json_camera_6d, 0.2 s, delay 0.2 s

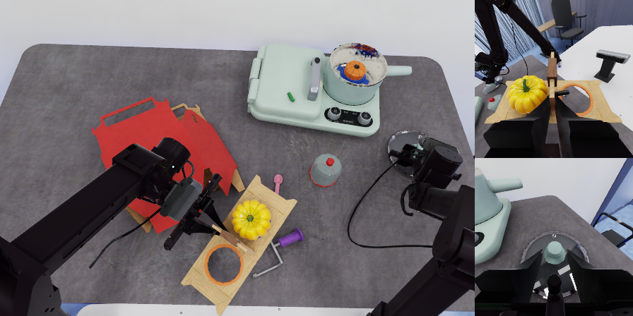R 497 -17 938, 36 -46 81, 91 38 -18, 47. L -27 147 689, 78 59 21, -58 81 -14, 5. Camera 850, 3 -48 -88
{"right": {"position": [0.497, -0.017, 0.938], "rotation": [0.228, -0.802, -0.552, 0.906, 0.382, -0.181], "gripper": 0.047}, "left": {"position": [-0.027, 0.147, 0.689], "rotation": [0.248, 0.010, -0.969, -0.576, 0.805, -0.139], "gripper": 0.005}}

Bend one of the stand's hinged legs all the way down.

{"right": {"position": [0.456, -0.009, 0.876], "rotation": [0.235, -0.834, -0.499, 0.937, 0.331, -0.111], "gripper": 0.048}, "left": {"position": [-0.026, 0.147, 0.682], "rotation": [0.226, -0.013, -0.974, -0.569, 0.810, -0.143], "gripper": 0.000}}
